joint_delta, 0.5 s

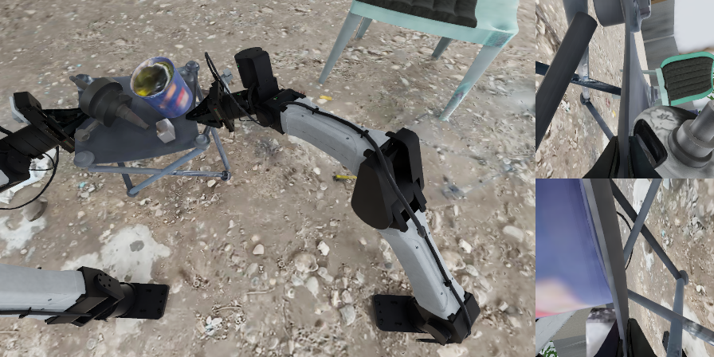R joints 42 148 132 -4 -55 74, 398 200 202, -14 97 -20, 1 -20 -98, 4. L joints 39 97 48 30 72 -58, 394 454 207, 83 -55 -10, -5 -25 97, 7. Camera 54 5 573, 45 2 -90, 4 -100 0

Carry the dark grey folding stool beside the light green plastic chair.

R432392308532470488496 L373461514499387437493
